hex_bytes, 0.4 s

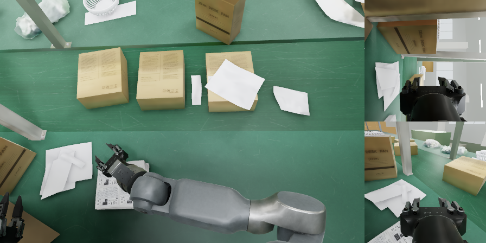R -342 788 237, -68 48 55, 62 -2 78, 50. L -544 690 75, -14 10 98, -2 -99 10, 49. Camera 872, -8 92 39, 100 9 0

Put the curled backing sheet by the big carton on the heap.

66FD0A6214A58329AC803800800800800800800837
